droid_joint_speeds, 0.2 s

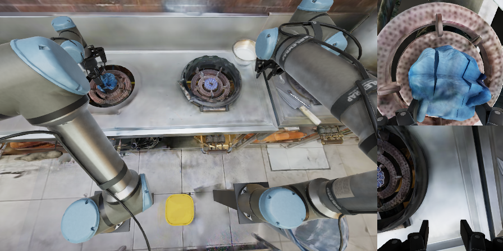R joints -84 -98 -102 -71 91 18, 534 -386 196, 0 0 -100, -22 -98 0, 47. L joints -68 -127 -85 -66 91 91, 646 435 35, -15 -6 -99, -92 -36 16, 76. Camera 73 3 768, 37 -5 -93, -5 -100 3

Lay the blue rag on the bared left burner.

[0.00, 0.00, 0.00, 0.00, 0.00, 0.00, 0.46, 0.00, 0.00, -0.01, 0.02, 0.00, 0.00, 0.57]
